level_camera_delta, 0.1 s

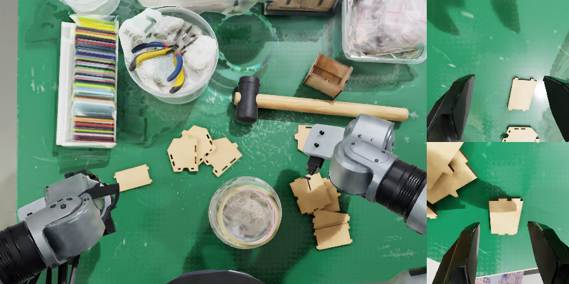R 240 710 68, 26 95 -15, 45 2 89, 40. L -174 688 20, -9 100 3, -35 -6 94, 63. Camera 742, 0 99 16, 100 0 0

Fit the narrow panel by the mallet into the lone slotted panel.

R497497504502499501499 L500500500500500500501
